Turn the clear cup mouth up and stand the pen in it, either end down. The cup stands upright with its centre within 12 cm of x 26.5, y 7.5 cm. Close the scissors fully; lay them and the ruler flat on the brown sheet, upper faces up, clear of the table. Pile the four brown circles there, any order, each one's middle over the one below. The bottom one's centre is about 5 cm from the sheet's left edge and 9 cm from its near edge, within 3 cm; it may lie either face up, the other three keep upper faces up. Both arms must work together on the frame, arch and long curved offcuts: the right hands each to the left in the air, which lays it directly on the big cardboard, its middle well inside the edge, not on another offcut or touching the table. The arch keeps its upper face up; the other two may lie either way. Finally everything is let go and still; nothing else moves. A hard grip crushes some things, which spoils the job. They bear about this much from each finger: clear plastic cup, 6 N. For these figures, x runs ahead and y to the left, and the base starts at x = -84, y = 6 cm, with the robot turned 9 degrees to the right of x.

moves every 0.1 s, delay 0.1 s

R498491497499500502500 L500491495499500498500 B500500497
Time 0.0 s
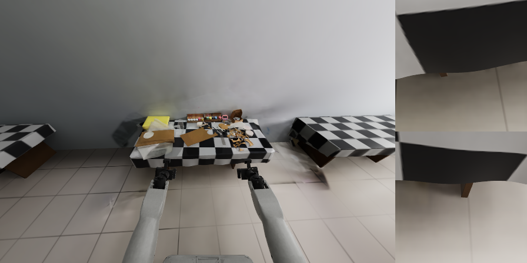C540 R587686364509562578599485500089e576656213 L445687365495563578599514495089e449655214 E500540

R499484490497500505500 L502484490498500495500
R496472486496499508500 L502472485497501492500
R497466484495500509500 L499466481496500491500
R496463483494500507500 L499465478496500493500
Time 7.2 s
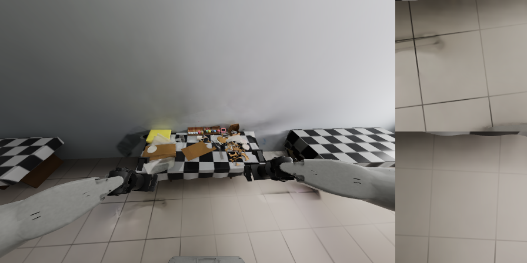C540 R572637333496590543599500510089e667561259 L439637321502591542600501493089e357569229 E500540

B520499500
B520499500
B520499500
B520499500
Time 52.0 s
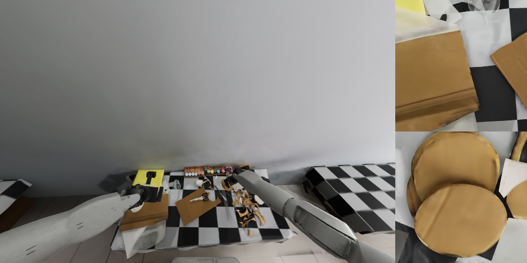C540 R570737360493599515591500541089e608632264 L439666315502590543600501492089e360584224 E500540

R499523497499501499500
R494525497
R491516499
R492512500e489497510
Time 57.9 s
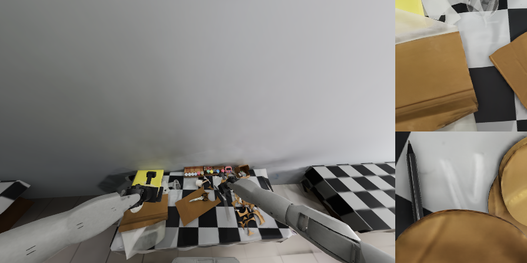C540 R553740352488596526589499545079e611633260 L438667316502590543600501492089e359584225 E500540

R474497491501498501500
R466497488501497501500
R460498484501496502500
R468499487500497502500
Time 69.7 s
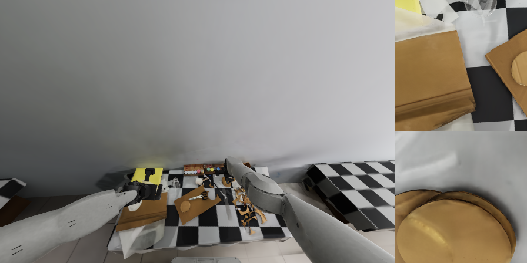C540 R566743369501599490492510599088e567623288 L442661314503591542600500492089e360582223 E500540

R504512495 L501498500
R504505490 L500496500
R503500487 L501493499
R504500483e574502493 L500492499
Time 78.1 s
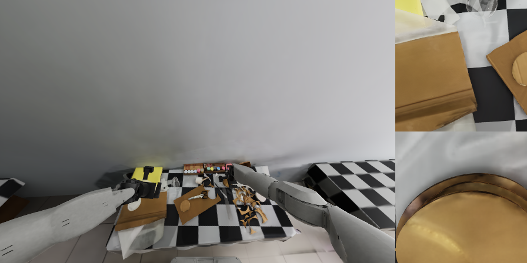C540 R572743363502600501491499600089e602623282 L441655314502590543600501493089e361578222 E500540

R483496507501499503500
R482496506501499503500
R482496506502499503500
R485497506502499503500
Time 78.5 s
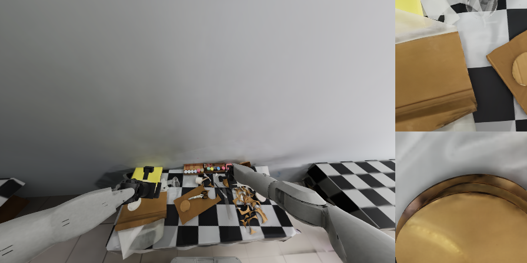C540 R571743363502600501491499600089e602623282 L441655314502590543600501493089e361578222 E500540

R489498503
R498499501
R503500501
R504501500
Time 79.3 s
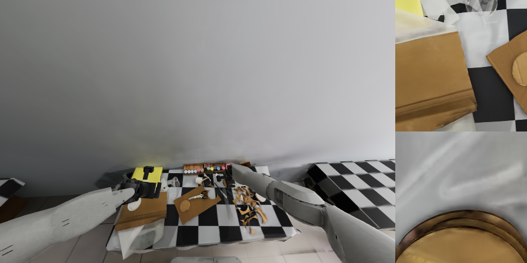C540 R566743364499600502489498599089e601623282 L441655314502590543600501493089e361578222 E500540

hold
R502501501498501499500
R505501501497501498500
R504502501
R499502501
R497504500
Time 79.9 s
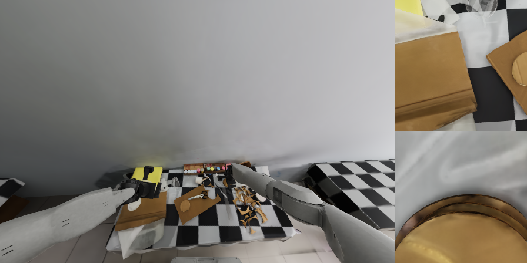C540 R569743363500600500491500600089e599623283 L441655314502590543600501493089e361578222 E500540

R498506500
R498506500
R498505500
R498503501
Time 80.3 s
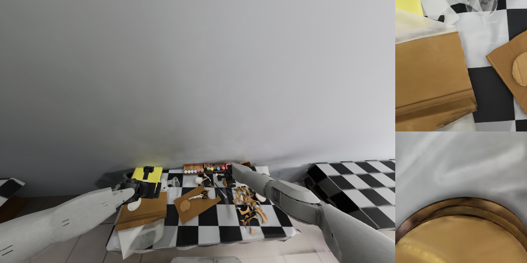C540 R568743364500600499491501600089e598624283 L441655314502590543600501493089e361578222 E500540

R498503501
R498502501
R499502501
R499502501
R499502501
R498502501
R499502501
R499502501
R498502501
R499502501
R498502501
R498502501
R499503501501500500495
R499504501501500500495
R499503501501500500492
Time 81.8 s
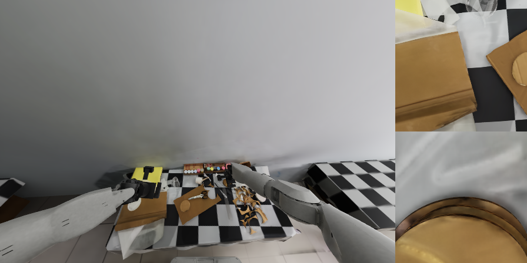C540 R568743364500600499491501600085e598624283 L441655314502590543600501493089e361578222 E500540

R498503500501500500492
R499503500501500500492
R499503500501500500492
R500503500501500500492
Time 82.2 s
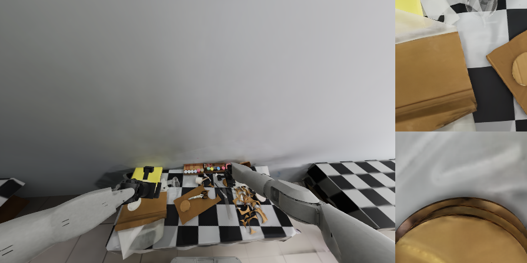C540 R568743364500600499492501600075e598624283 L441655314502590543600501493089e361578222 E500540

R500503501501500500492
R500503501501500500495
R499503501501500500495
R499503500501500500506
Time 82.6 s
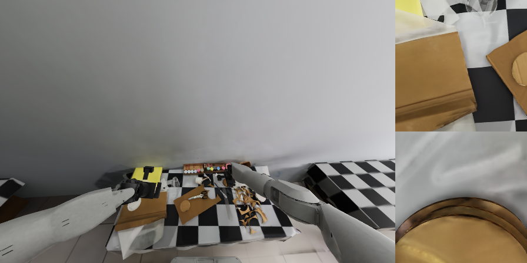C540 R568743364500600499491501600075e598624283 L441655314502590543600501493089e361578222 E500540

R499503500
R499493501501500502500
R499483501500500504500
R499471497498500507500
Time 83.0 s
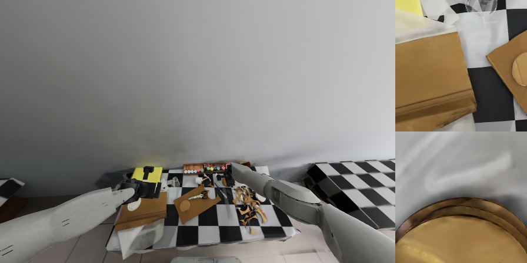C540 R565741364497600501489499599075e602623282 L441655314502590543600501493089e361578222 E500540

R505465497498501508500
R495466491498501510500
R480470485498501511500
R470484480498500510500
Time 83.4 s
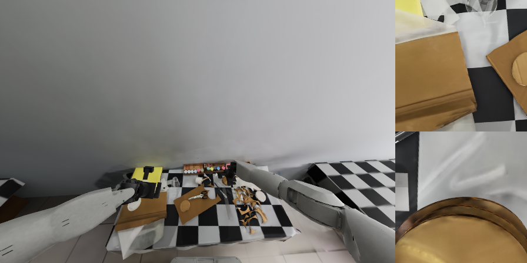C540 R562728362484599500492498600075e613620280 L441655314502590543600501493089e361578222 E500540

R464495479498499508500
R464504475497499507500
R477505480497500504500
R477503483498500504500e497512491
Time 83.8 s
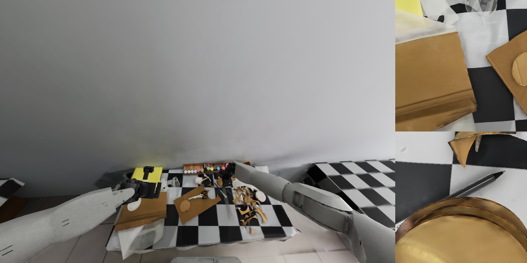C540 R549728354474597498491500600075e615621277 L441655314502590543600501493089e361578222 E500540

R473501484499500505500
R467501481498500505500
R475503483498499503500
R474503483
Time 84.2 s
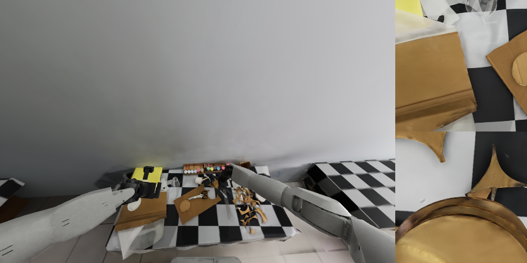C540 R539727351468595499491499600075e613624274 L441655314502590543600501493089e361578222 E500540

R472502483
R466501480
R474500484
R473501483
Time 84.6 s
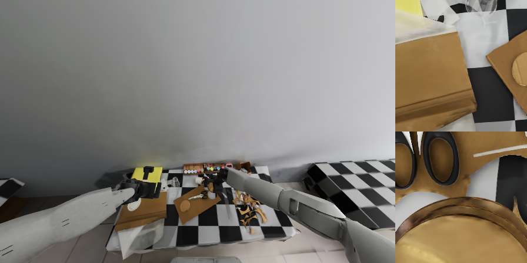C540 R528727345468595499491499600075e610627273 L441655314502590543600501493089e361578222 E500540

R472502483
R468502481
R476501485
R473500484498499500500
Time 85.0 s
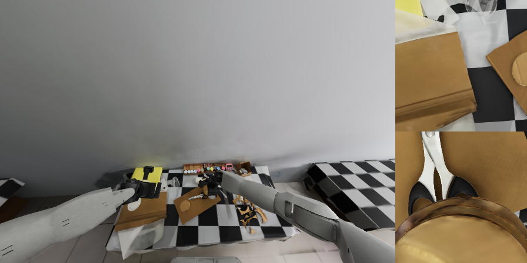C540 R518728340468595498491499600075e606629273 L441655314502590543600501493089e361578222 E500540

R472501484
R467501481499500498500e481512495
R475501485
R472501481498499498500
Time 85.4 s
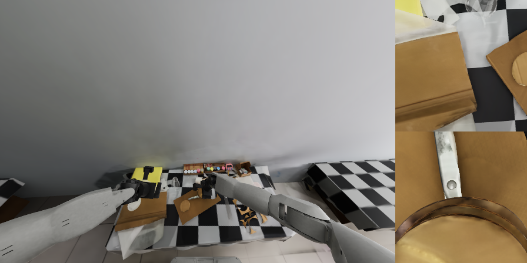C540 R508728335470596499492498600075e600632272 L441655314502590543600501493089e361578222 E500540

R471501482498500495500
R467501481499500493500
R473498486499499496500
R471497486499499497500
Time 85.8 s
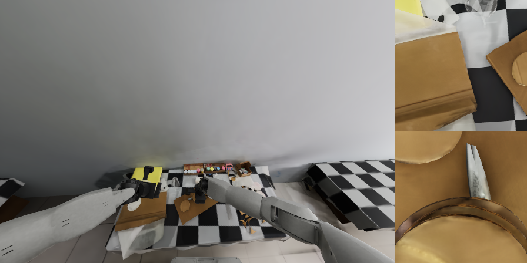C540 R497729327477597498492500600075e592635272 L441655314502590543600501493089e361578222 E500540

R472500486499500494500
R470502484500500492500
R474499487499499496500
R471501487499499496500
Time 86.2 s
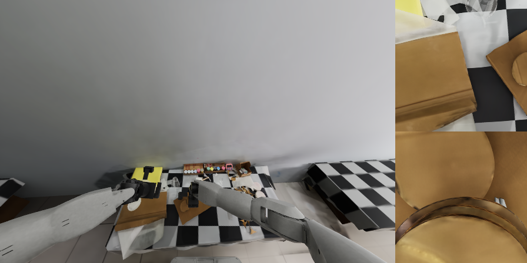C540 R487730321485599499492500600075e583636272 L441655314502590543600501493089e361578222 E500540

R476507489499500493500
R480510490500500491500
R483504491499499496500e478505496
R490506496499500497500e483505495
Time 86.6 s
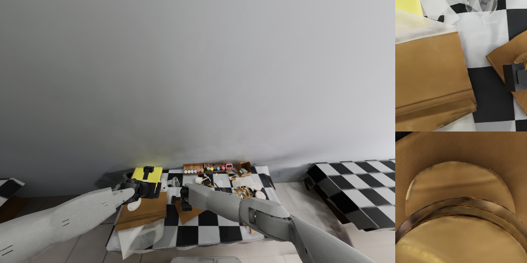C540 R479732318494600500491499600075e573637273 L441655314502590543600501493089e361578222 E500540

R499512499499501496500
R506518498499501494500
R503513499499500496500
R499507499
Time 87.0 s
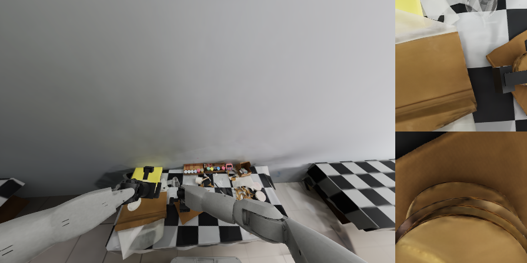C540 R480737319500600500492500600075e567637272 L441655314502590543600501493089e361578222 E500540

R498505499
R499507499
R501508499
R502510498
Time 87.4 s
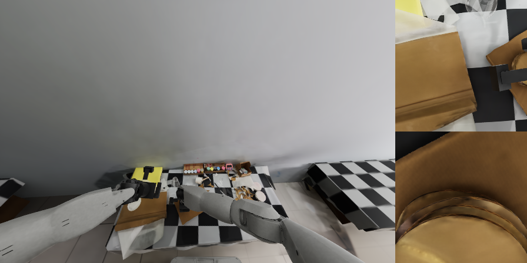C540 R479739320500600501492499600075e565637271 L441655314502590543600501493089e361578222 E500540

R501508497
R500505497e496505494
R500502498e498504495
R500502496
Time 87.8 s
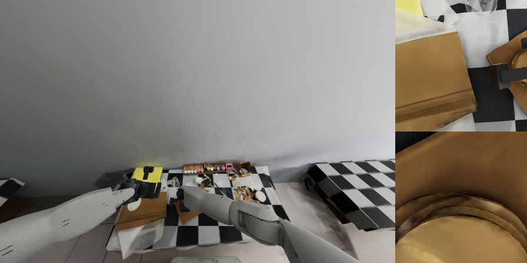C540 R479740321500600503492497600075e564638270 L441655314502590543600501493089e361578222 E500540

R500502495
R501501495
R501501498
hold
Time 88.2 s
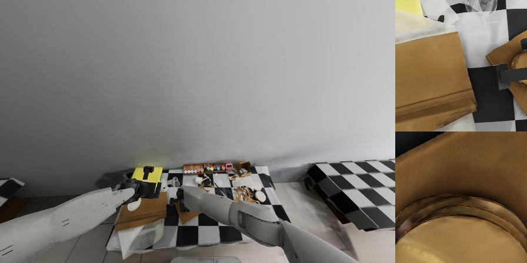C540 R479740320500600501492499600075e563638270 L441655314502590543600501493089e361578222 E500540

hold
hold
hold
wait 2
R500501500500500500515 L500501500500500500488
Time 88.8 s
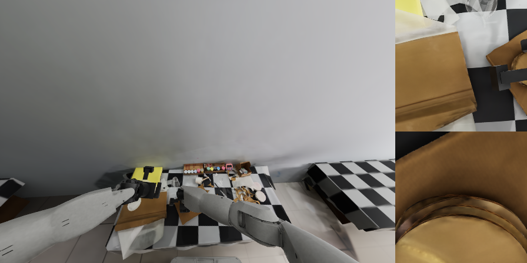C540 R479740319500600500492500600075e563638270 L441655314502590543600501493089e361578222 E500540

R500501500500500500515 L500501500500500500488
R500501500500500500510 L500501500500500500494
hold
hold
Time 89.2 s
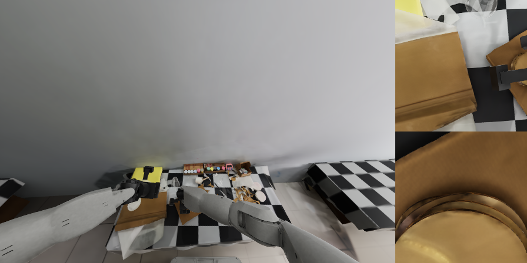C540 R479740319500600500492500600088e565638270 L441655314502590543600501493077e361578222 E500540

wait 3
R499490500500500503500
R499479500500500507500
R504470502499501511500
R511468503499501512500
R513477501499501509500
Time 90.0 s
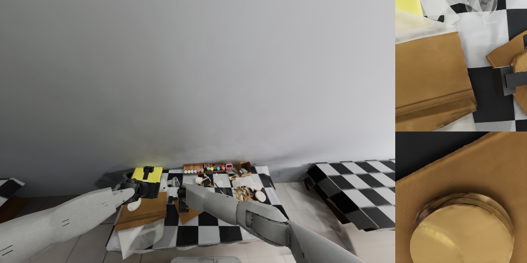C540 R478728319486599500492499600088e574639269 L441655314502590543600501493077e361579222 E500540

R512485498499500512500 L503509508498505501500
R507488497499500516500 L506517516497509502500
R507490493498500517500e529511476 L511523525496512501500
R513495495498500514500e527510477 L515523528496513501500
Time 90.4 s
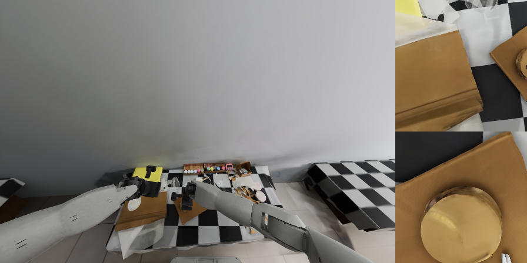C540 R479721319468595498491500600088e585640266 L442659318503592539599503485077e363583224 E500540

R513498495499500510500 L513521524496511502500
R511497495499500510500 L514520524496511501500e514519527
R508493496499500513500 L513522526496513501500e514514532
R507493498499501512500 L511520528496513502500e513510533
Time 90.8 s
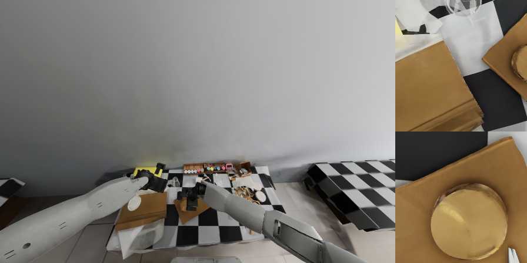C540 R483718318452588495491500600088e594642259 L448668325508595532595503469077e369594232 E500540

R511494498499501511500 L508520536497514504500e515506541
R512494497499500513500 L511520539496515504500e515495551
R510495497499500512500 L513519536496515503500e514487554
R511496497499501511500 L515525537494518503500e518483562
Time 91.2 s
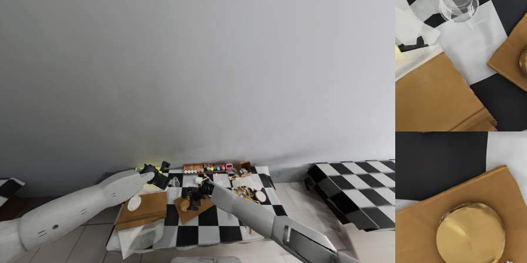C540 R485713317435576494490500600088e601643253 L449675333509596526590504456077e372595243 E500540

R509493497499501512500 L514529544494520505500e523478572
R507493497499500511500 L512528548494520505500e526476574
R510495498499500511500 L514532552493523506500e533478579
R510493498499501513500 L515535557492526507500e541481583
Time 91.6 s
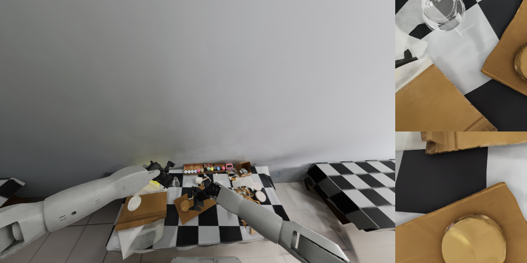C540 R487708316423564493490499600088e605643249 L453681338511597520584502446077e376593254 E500540

R510495498498501511500 L513534557493526507500e543484579
R513495495498500511500 L513536559492527508500e550487580
R513489496499500513500 L513537560492528509500e556491578
R513490497499500511500 L512530555494525508500e553496566
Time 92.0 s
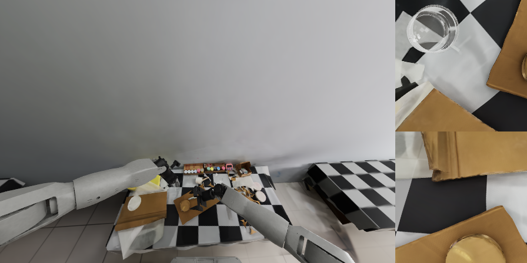C540 R490703315413548492491500600088e609643245 L456692347511599511571500430077e385592269 E500540

R515491497498500511500 L510534543496518506500e547508547
R513487497498500513500 L508538530498510504500e538519528
R512490498499501511500 L506534514499504502500e526523511
R515490496499500512500 L506523496
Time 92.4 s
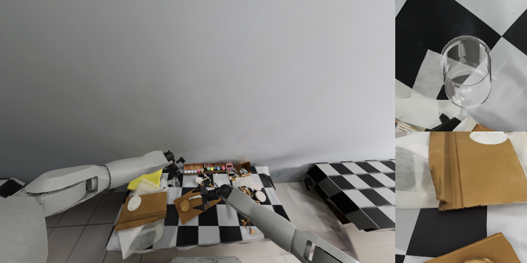C540 R495696315406532491490499600088e612643241 L460702363506599508559503419077e397594281 E500540

R517486495498500516500 L501513490
R519483496498501517500e502505483 L496504498
R519484495498501517500 L496500502
R519481493497500517500 L499499503e499507496
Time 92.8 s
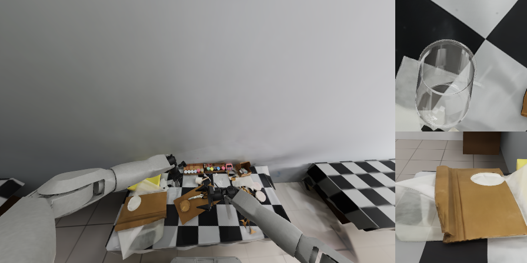C540 R502687314401508491491499600088e614644236 L460706358506600505559500419077e399598281 E500540

R520480492498500515500 Le500509495
R522476494499500511500 L501503498
R525475496499500508500 L499508493
R523476496500500506500 L499506495
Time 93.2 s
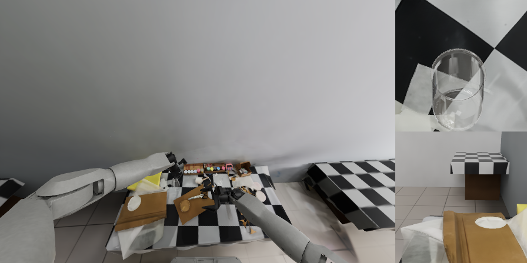C540 R509677311401490489489500599088e617644231 L460705360507600506559501419077e399598281 E500540

R515485498500500503500
R512489496500500502500 L500499502
R511488496500500503500 L501499503
R511488495499500503500
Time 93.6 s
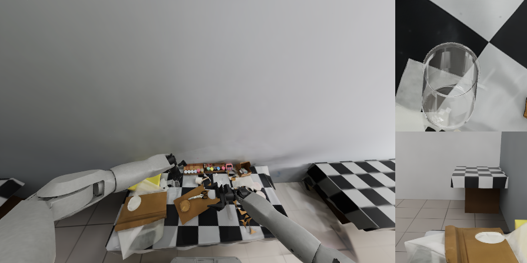C540 R514670310402485489489500599088e622642229 L460705359507600506559500419077e399599280 E500540

R510492497500500502500
R509494499500500502500
R507495499
R505495499
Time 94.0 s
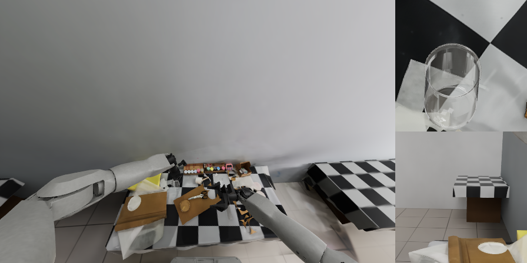C540 R517667309402482489489500599088e624641228 L460705359507600506559500419077e399599280 E500540

R506495499500500501500
R506496500500500502500e501502496
R506497499e500502495
R502499499
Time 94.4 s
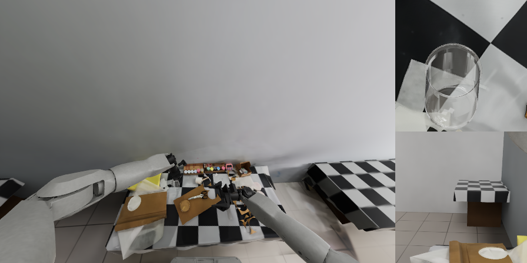C540 R520664309403481489489499599088e625640227 L460705359507600506559501419077e399599280 E500540

hold
hold
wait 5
L497510499
L493519498
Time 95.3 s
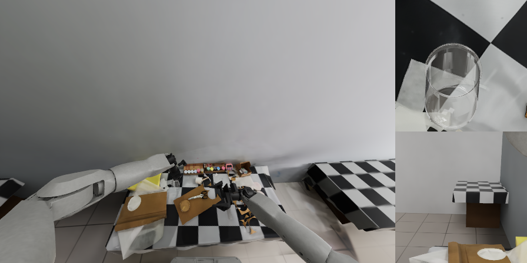C540 R520664309403480489489499599088e625640226 L460706359507600506559500419077e400600280 E500540

L489531496
L489537495
L494528495e508518493
L502524495e510520494
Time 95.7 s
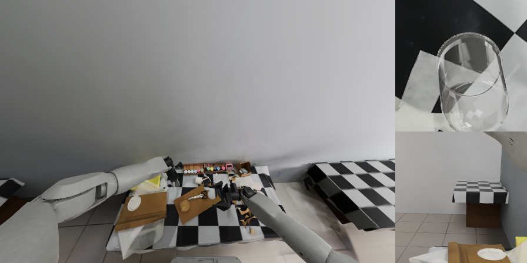C540 R520664309403480489489499599088e625640226 L452717359505600506559502420077e402603279 E500540

L504525497
L503519497
L503517499
L503517499
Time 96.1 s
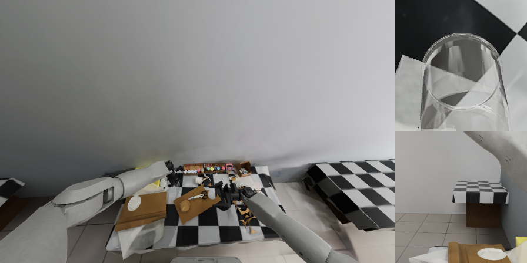C540 R520664309403480489489499599088e625640226 L454723358507600505560500420077e405609278 E500540

L500518500
L502512499
L503512497e506511496
L502511499e506512496
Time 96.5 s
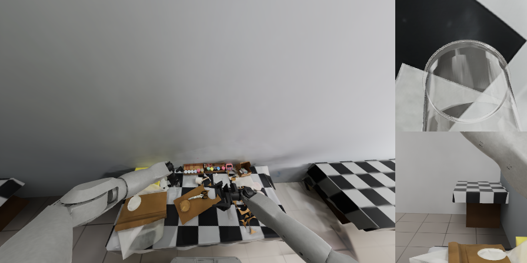C540 R520664309403480489489499599088e625640226 L453728359506600506559501419077e408611278 E500540

L502513498
L502511498
L503510499
L503509500
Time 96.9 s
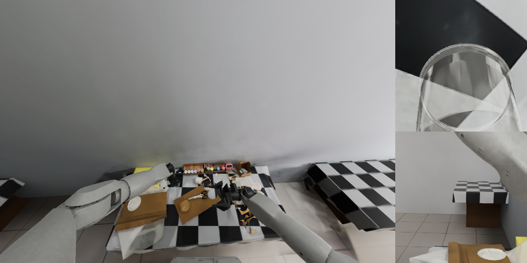C540 R520664309403480489489499599088e625640226 L453731359506600506560501420077e410613277 E500540

L502509499
L502506498
L502504498
L501502499
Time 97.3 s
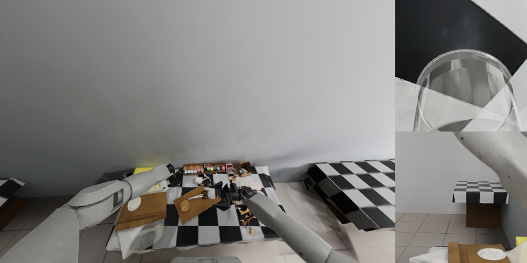C540 R520664309403480489489499599088e625640226 L454732359506600506560501420077e411614277 E500540

L501502500
L501502500
L501502500
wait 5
L500501500500499500478
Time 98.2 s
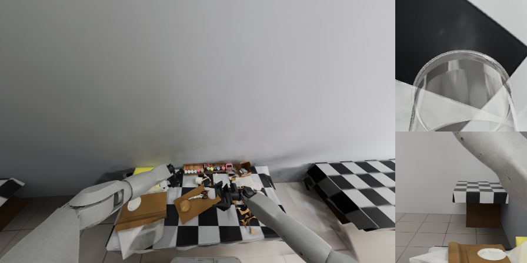C540 R520664309403480489489499599088e625640226 L454733359506600506560501420077e411614277 E500540

L500501500500499500478
L500501500500500500489
hold
hold
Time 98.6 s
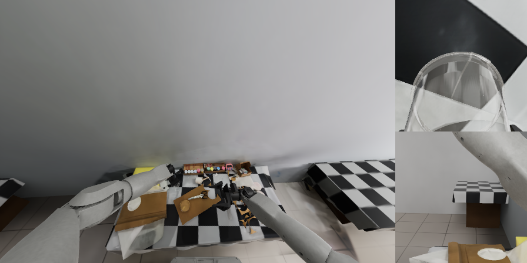C540 R520664309403480489489499599088e625640226 L454733359506600506560501420056e411614277 E500540

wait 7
L500497500
L500492500
L500487500
L500484499
L495475502
